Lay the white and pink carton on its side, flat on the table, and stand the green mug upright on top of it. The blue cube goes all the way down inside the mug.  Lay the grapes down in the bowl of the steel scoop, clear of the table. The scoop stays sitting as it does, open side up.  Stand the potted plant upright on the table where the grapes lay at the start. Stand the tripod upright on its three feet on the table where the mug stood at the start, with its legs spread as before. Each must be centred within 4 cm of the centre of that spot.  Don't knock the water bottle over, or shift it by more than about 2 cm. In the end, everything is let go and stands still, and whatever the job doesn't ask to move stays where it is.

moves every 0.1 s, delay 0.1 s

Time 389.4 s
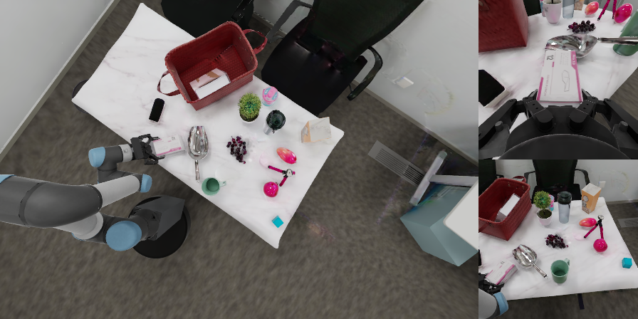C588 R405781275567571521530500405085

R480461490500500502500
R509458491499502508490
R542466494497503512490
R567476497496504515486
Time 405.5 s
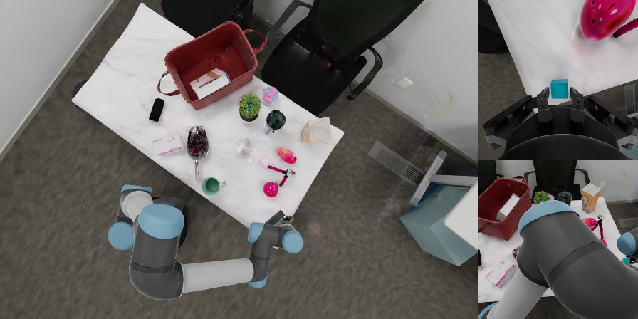C588 R548779183500600500577500564046

R500500500500500500488
R500500500500500500460
R499499500500500500462
R499499500500500500462
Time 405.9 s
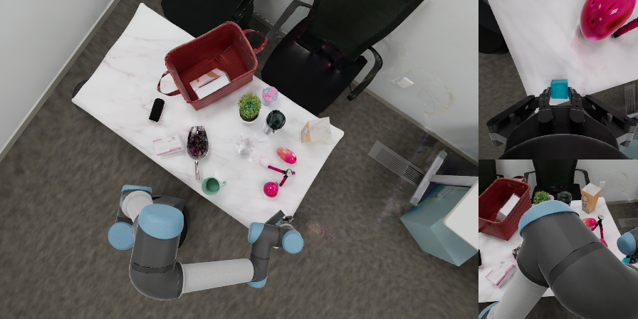C588 R548779183500600500577500564038

R499499500500500500462
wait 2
R500491500
R500482500
R488471507
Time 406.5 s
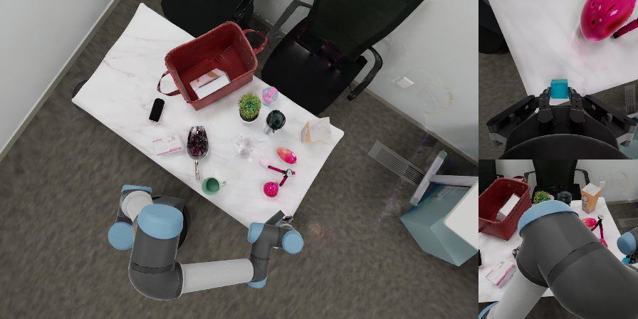C588 R547778183500600500577501564038

R476466514
R458465525
R450468530
R444470534
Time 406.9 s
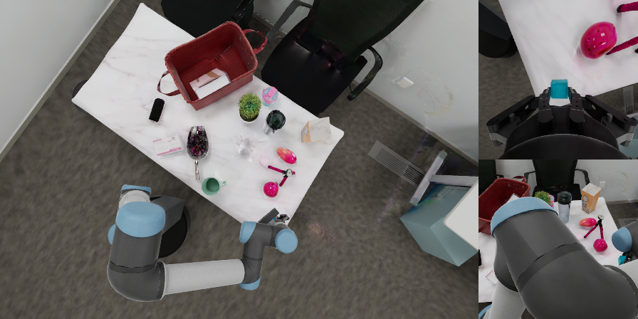C588 R537767188499600500577501564038

R444470534
R443470534
R443470534
R443472535
